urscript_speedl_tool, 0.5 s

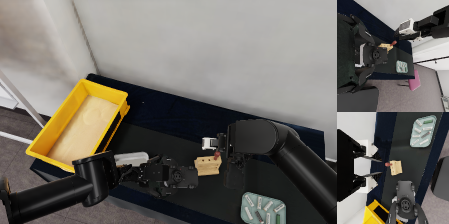R 186 860 388, -2 93 38, -100 -5 7, 52. L 35 867 267, 72 68 17, -1 25 -97, 76. Camera 1058, 0 84 53, 100 0 0

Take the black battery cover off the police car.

speedl(in_tool([0.046, 0.090, -0.092, -0.33, 0.11, 1.14]), a=5) # right
rq_move(95) # right
speedl(in_tool([0.000, 0.000, 0.000, 0.00, 0.00, 0.00]), a=5) # left
rq_move(145) # left
